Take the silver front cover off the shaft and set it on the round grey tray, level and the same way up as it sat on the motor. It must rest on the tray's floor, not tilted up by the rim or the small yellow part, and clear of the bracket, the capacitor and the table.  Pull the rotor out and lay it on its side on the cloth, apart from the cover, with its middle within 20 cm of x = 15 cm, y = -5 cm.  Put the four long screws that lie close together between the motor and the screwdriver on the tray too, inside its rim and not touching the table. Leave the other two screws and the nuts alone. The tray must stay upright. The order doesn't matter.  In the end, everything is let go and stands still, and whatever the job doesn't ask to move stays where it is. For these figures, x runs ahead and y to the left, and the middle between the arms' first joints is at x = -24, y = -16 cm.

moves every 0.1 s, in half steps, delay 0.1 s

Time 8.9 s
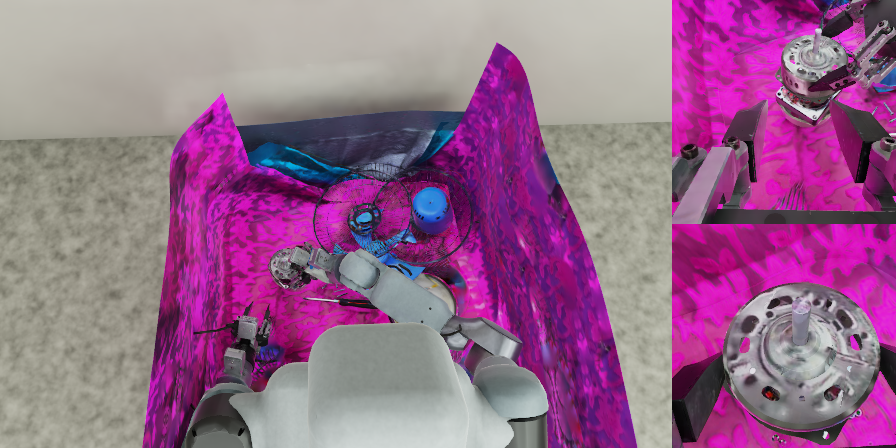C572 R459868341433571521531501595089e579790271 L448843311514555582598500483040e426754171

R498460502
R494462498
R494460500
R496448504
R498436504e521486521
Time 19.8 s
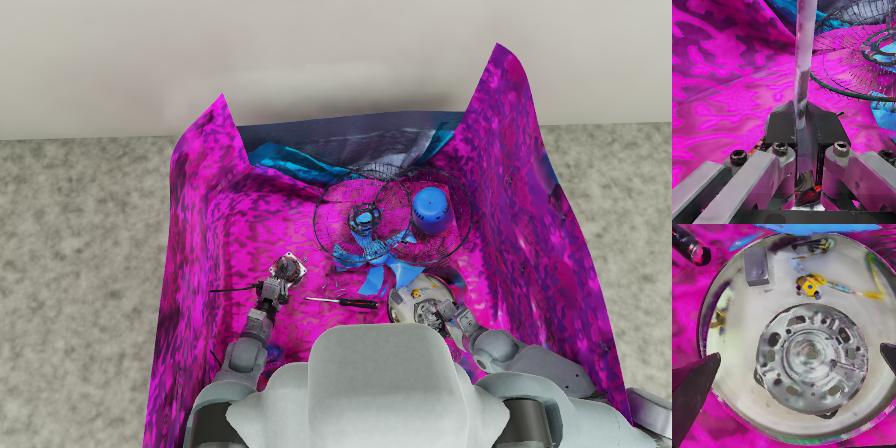C572 R561879309467586539580503560101e637752235 L461862343526540588596500472007e426783202

R485478513490500492500 L500448506
R490484506486500491500 L500454502
R487482511488500493500 L498452504
R491484514492500494500 L498460506
R492488508492500496500e501500528 L498466504
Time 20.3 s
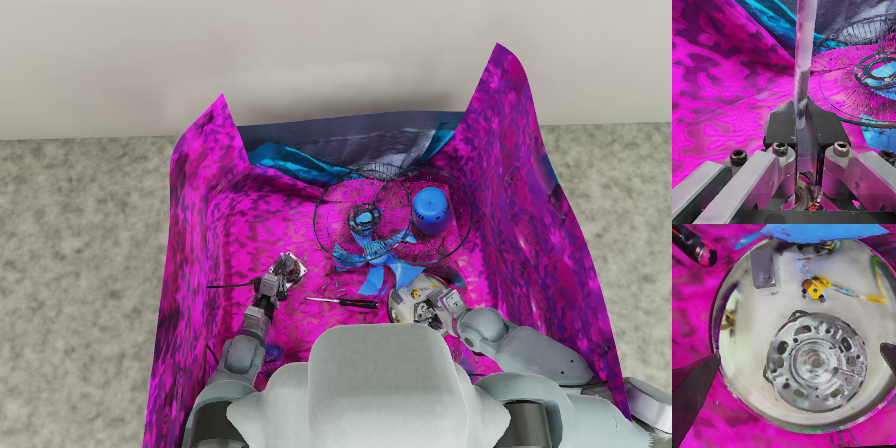C572 R559875310475593528580504560101e636755240 L462852343526539588596500472007e424779198

R494490506494500498500e505494532 L498472504
R498490506492498494500 L498482504
R494488502486498491500 L498490504
R488482507486500491500 L498492502
R493482512488498489500 L498492502
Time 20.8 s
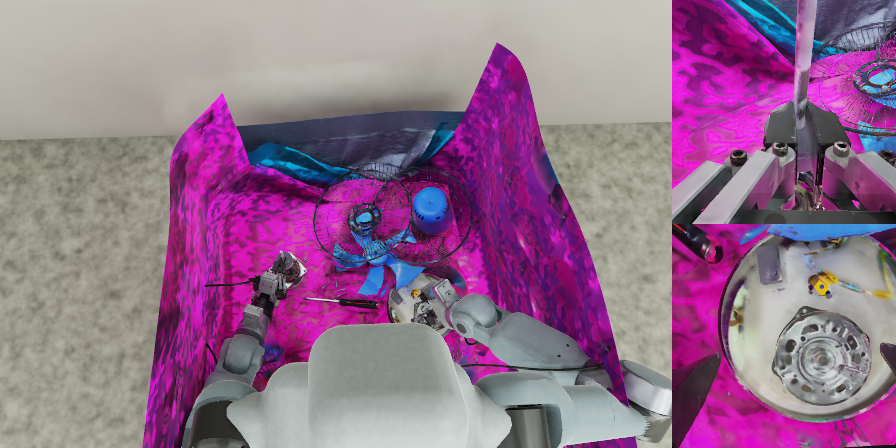C572 R557873310480596518580506559101e635755248 L462848343526539588596500472007e423778197

R498488508492496492500 L498494502
R500494506 L498494502
Re501490516 L498494502
L498496502
R502498504
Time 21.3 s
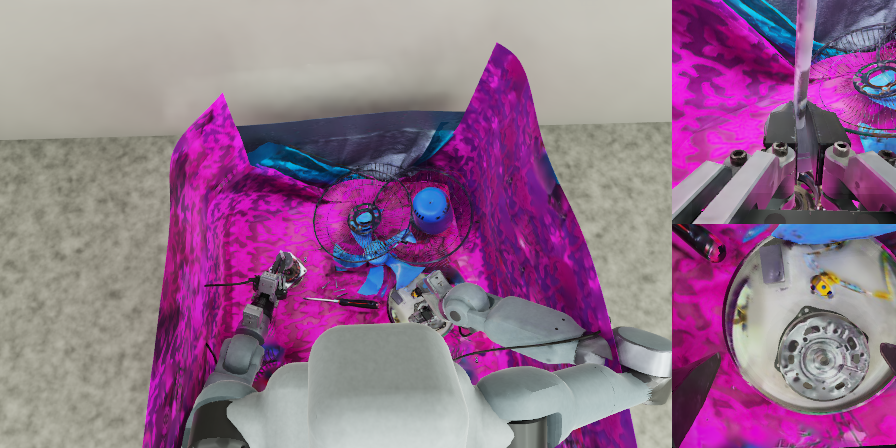C572 R556871311484598513580505560101e636750263 L461848343526538589596500472007e423778197

hold
hold
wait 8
R498500500500498500460 L500500496498498498493
R496502502500496500460 L500502492494494498493
R488504503500492500460 L499508482484490495493
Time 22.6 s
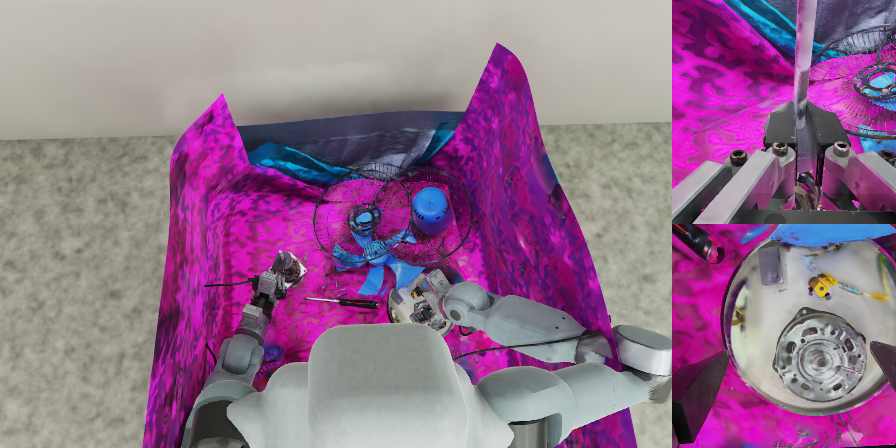C572 R556871311484598513579505561081e636750264 L461848343525539589596499473007e424778197

R482506503500488498460e490494540 L501506474478486491493
R474510507500484498460e486496549 L501504470476482489493
R469512511502482498464 L501504468475480487493
R465512510502480498479 L502504466473480487493
R464512508500476498491 L500502466473482487493
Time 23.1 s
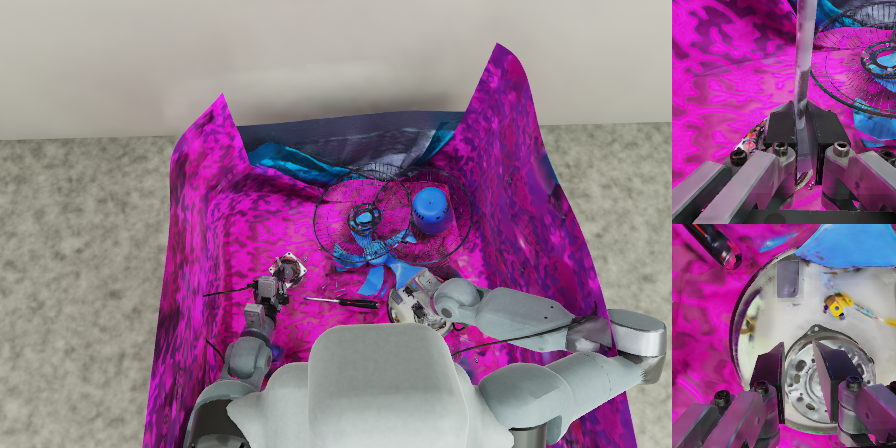C572 R549873313483598511570504571013e632750274 L460851335516558580599485492007e430777191

R463510512502474498500 L502502466473482487493
R465510514502476498500 L498504466472480489493
R464508510500476498500 L501506468472480489493e508504500
R461504514502476498500 L501506468473480487493e498506508
R461502514502476498500 L503510472472484489493
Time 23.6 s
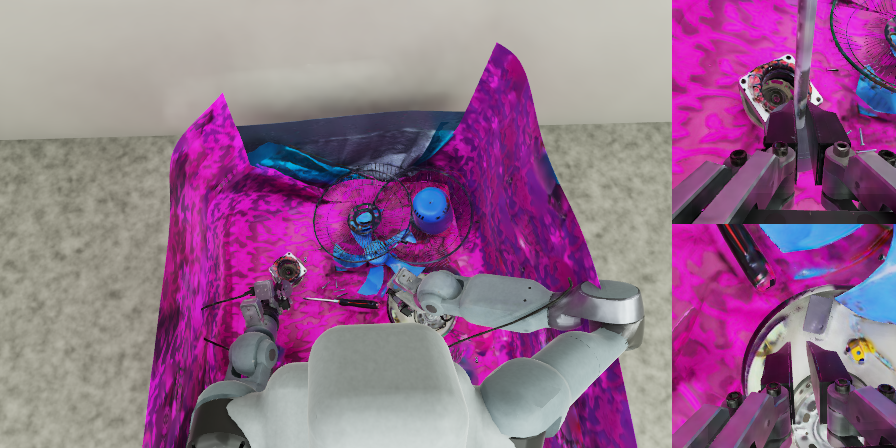C572 R540875315482598509554503584011e625749287 L459853326510574566596475513007e436777189

R462502510502476498500e459484564 L505512478473482487493
R463502514502476496500e455482564 L501520484473480487493e521526529
R461500512502476496500 L501526488472480489493e470522545
R461500512502476498500 L501532488472484491493
R461502512502476498500 L505536486472484489493
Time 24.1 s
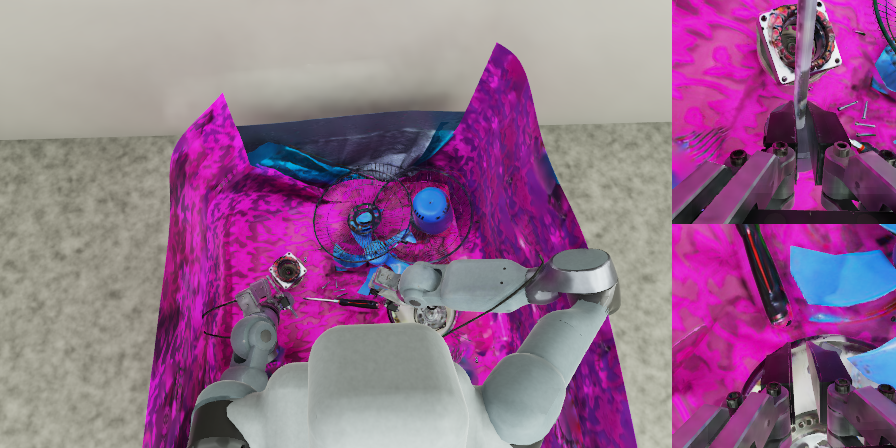C572 R530875318482598506535500594011e615746302 L459859320509588547588471538007e438782195

R463504514502476498500e443474560 L503536486470482489493e484524551
R463506514502476498500e437470561 L501536486470482489493e488524554
R465508516502476496500 L499536488472484489493
R465510514502476496500 L499538486472482489493
R465514512502476498500 L499538486470480489493e500520552
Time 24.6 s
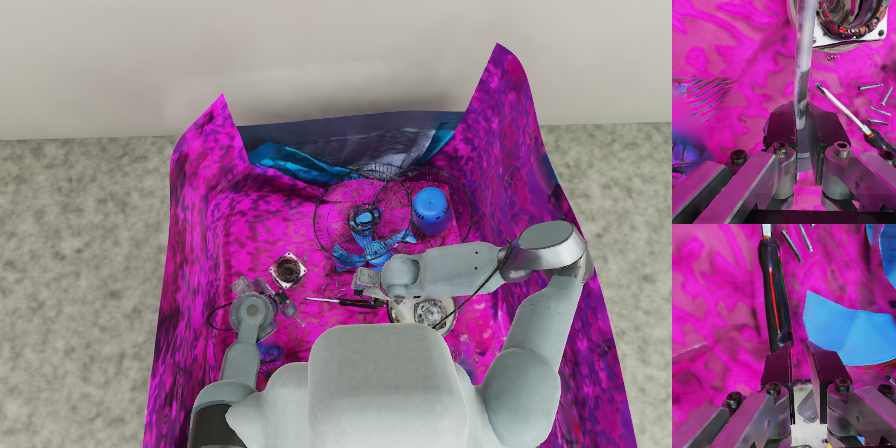C572 R518876321483599503511499599011e599741315 L459868315514597522575475561007e437789209

R465518512502476498500e424474545 L501536486471482487493e477514557
R465518512502476498500e416470546 L495536488470484489493
R469518519502474496500 L499538486470482489493
R471522517502476496500 L501538488470480489493e476508555
R467522515502476498500 L501538484470480489493e458502554
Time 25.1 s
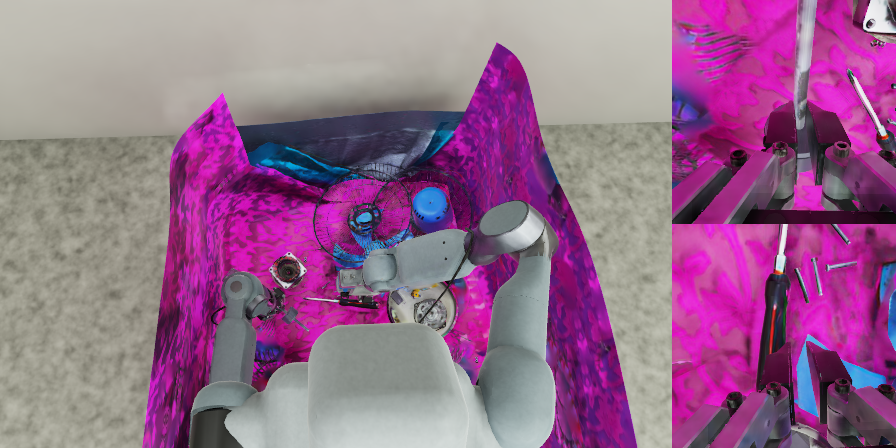C572 R509881323485599500489498599011e582738323 L460876311525597500559485579007e437793221

R469522513502476498500 L493544482472484491493
R473524513502478498500 L499544482474486489493
R486516509502488500500 L500530490482490493493e468496535
R496514506502492500500 L500526496490496498493e455490526
R498514500500492498500e482504501 L496528496494500500493
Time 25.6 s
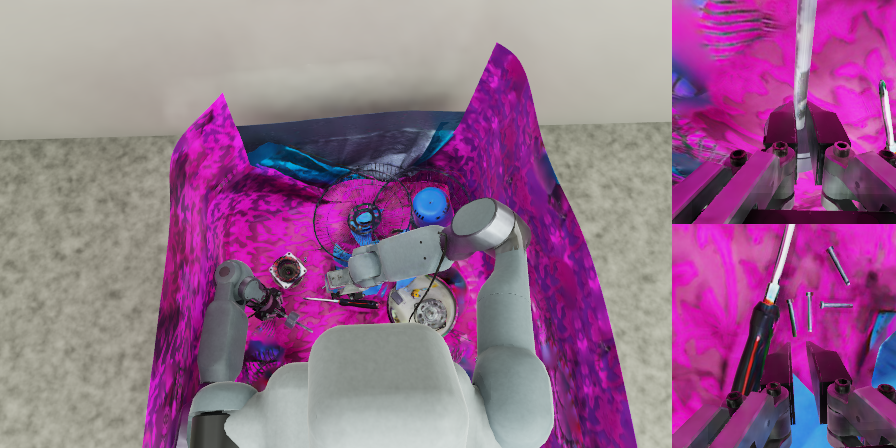C572 R504885325485599500475497597011e572739325 L459884308531594486549496587007e430793231

R494514496500492498500 L502528492
R494512498500494500500 L504522494496498498493e467490517
R496510496500494500500 L506518496e457486520
R496510498 L496518496496502500493
R494510496500494500500 L502518494
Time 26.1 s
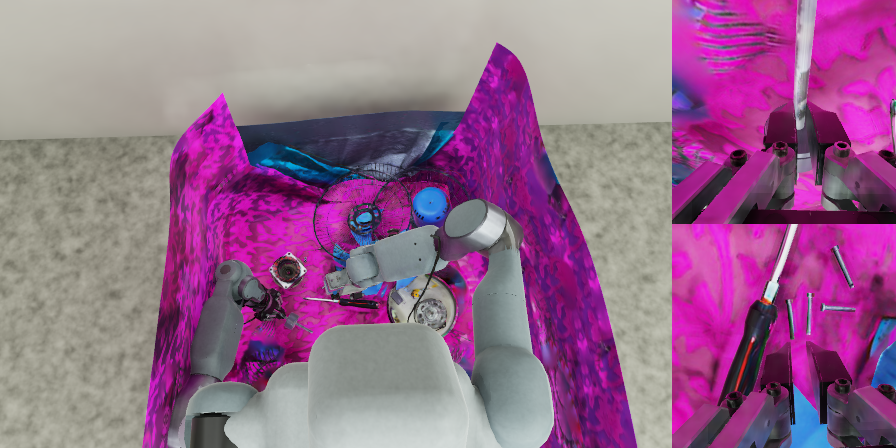C572 R503887326486599500469496595011e569740325 L458889307532593484547499588007e422790235

R496510496498494500500e504516494 L504518496496500498493e473490519
R496506496e510516492 L506514496e465484520
R498504498 L494508496
L500504496
L502502498
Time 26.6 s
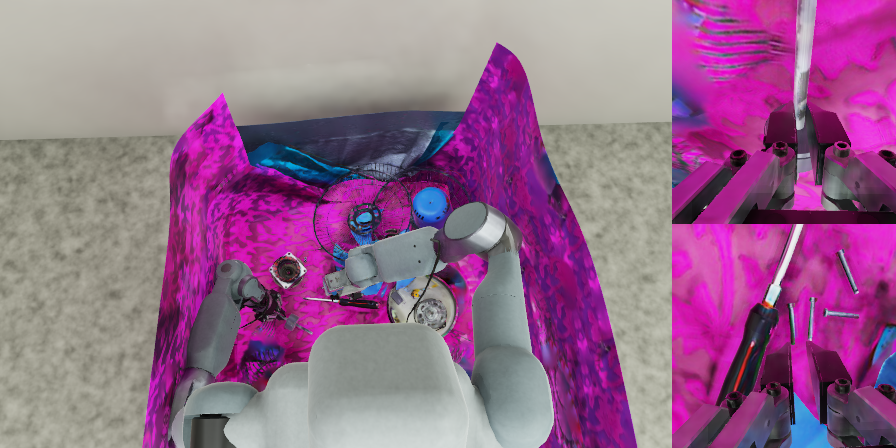C572 R503889325487599499467497594011e569742324 L459891307533593483547500588007e418788238

hold
hold
hold
hold
hold
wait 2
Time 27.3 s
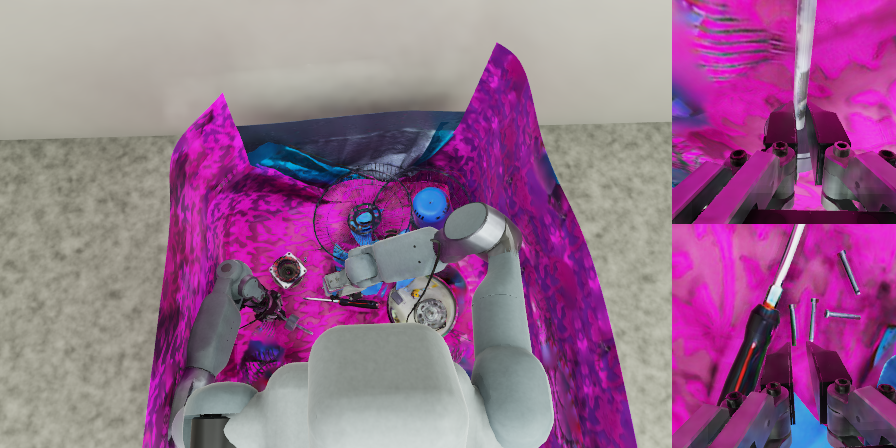C572 R503889325486599498467497594011e569743324 L459892307533593482547500588007e418788238

R498506500 L502500500500500500523
R496514500 L502500500500500500523
R496518498 L500492498500500500519
R496518498 L498482498500500500506e466482504
R498518498e504522490 L494462498e452474502
R498516498500498500500e509524488 L490454500
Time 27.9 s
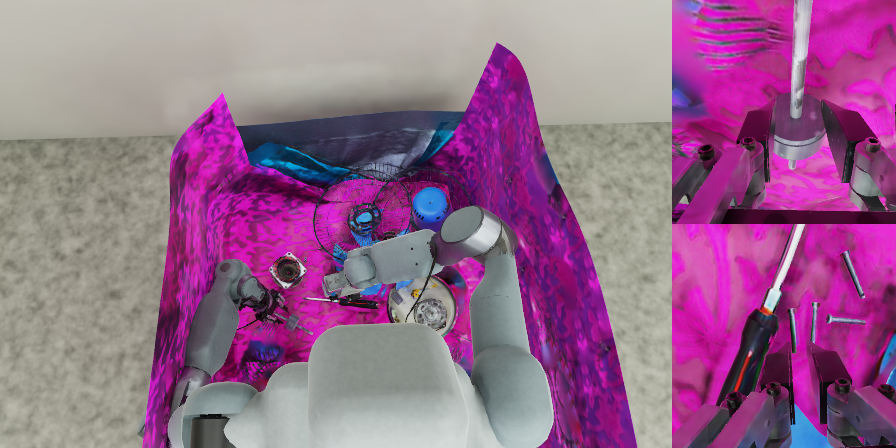C572 R502893325486599499466497594011e568745323 L458888307534592482547500589029e414786238

R498510498 L500460502
R500506500 L500468498
R500506500 L496472494e460474506
R498506500 L496476496e453470512
R498504500 L492482498
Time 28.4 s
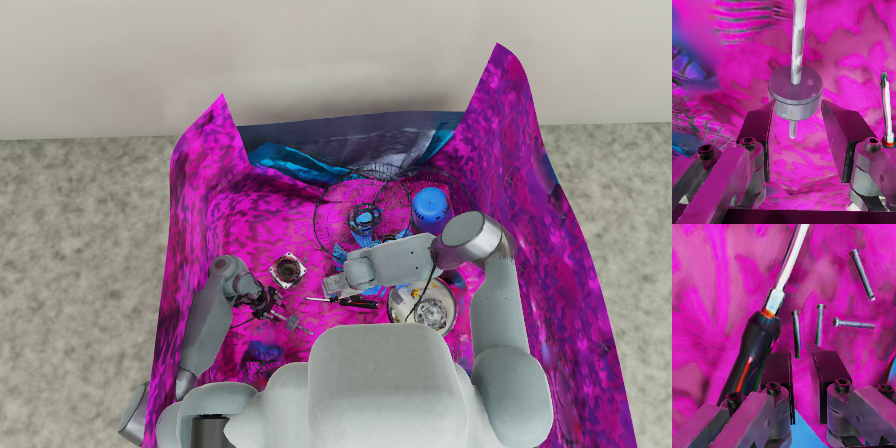C572 R502895325487599498466497594011e569748322 L458879307534592483547500588029e407782239

R498504498e508512492 L502484498
R498504498e510514492 L500484498e475480511
R498504498 L498484498e469476513
L494486500
R500502500 L500488500
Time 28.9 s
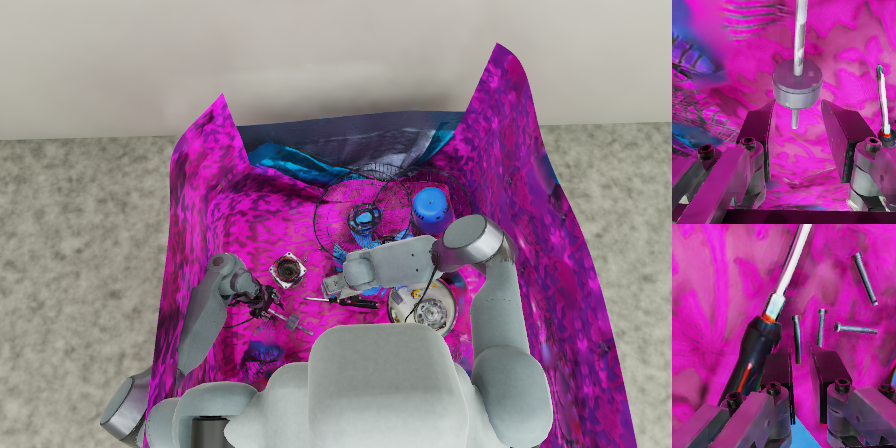C572 R502895325486599498466497594011e570750321 L458875307534593483547499588029e400777241

L500494498
Le492492506
Le492492506
hold
hold
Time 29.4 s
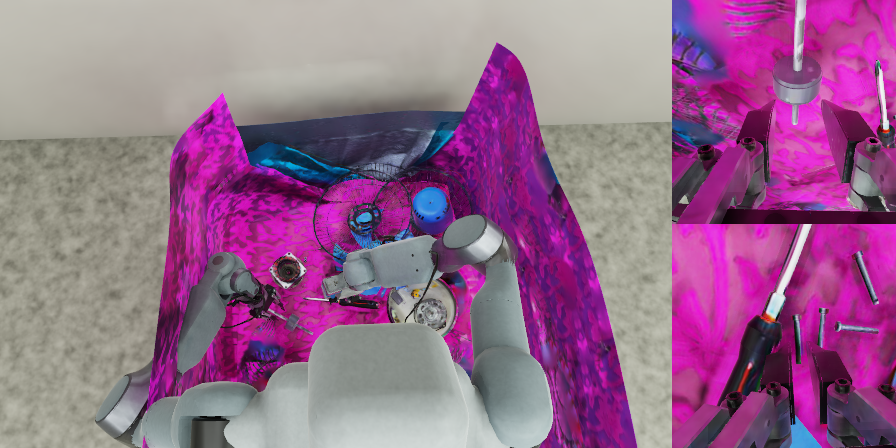C572 R502896324486599498466497594011e570751320 L458874307534593482547500588029e399776242

hold
R500500502502500500488
R500500502502500500488
R500500498500500500495
hold
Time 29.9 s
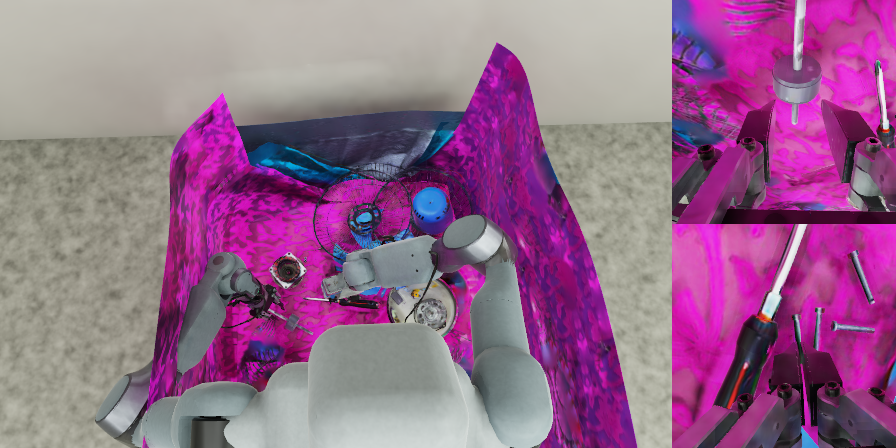C572 R502896325486599499466496594004e570750321 L458874307534593482547500588029e399776242

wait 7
R502486498
R504472498
R518446501500502500497
R530428497500506502497
R555424486498512502497
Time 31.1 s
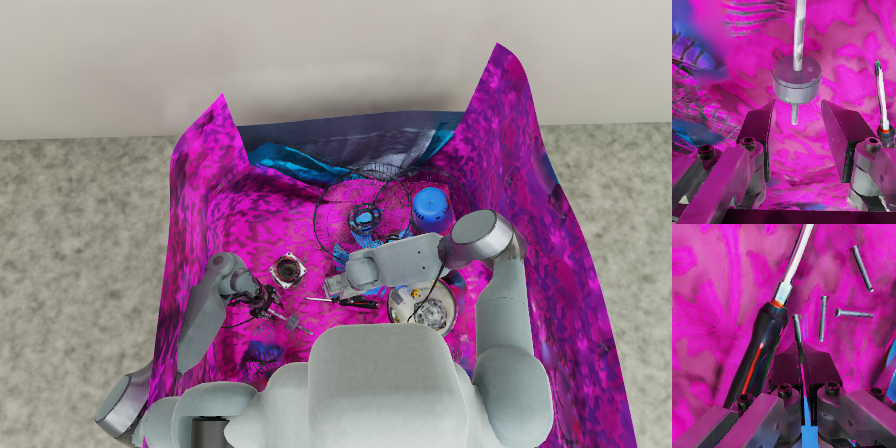C572 R505889324487599499468497595004e575746322 L458874307533593483547500588029e399776242

R569428475498514502497
R571450473498514500497
R561470475496512502497
R561480477498512502497
R540488490500508500497e518468503
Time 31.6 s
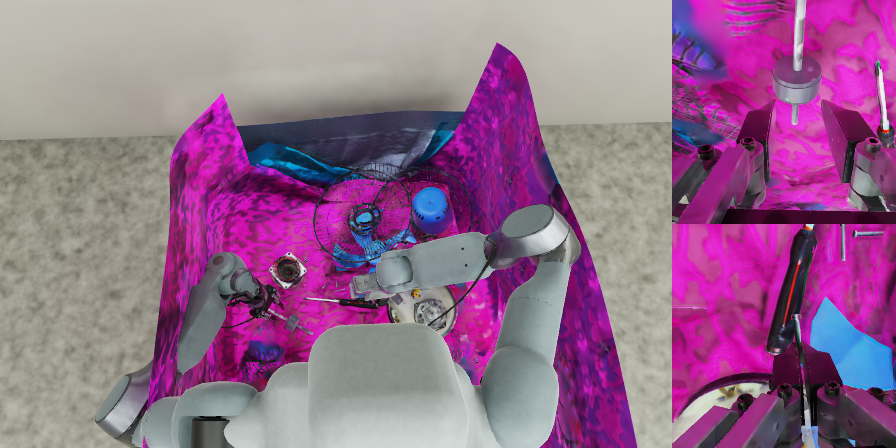C572 R524876319486599499481498598004e596736319 L458874307533593483547500588029e399776242

R541500484498508500497e508472504
R552506490500508500497
R577512481498514498497
R543506486498508500497
R537522484498506500497e506498498
